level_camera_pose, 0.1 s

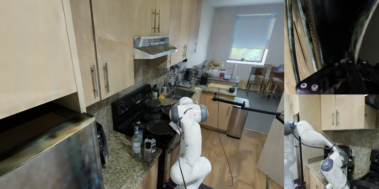R 283 908 1274, -38 85 36, -66 -52 53, 6. Camera 1021, 0 37 93, 100 0 0
R571727568462585536434448553006

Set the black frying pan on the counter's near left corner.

R569710566459584535435446554000
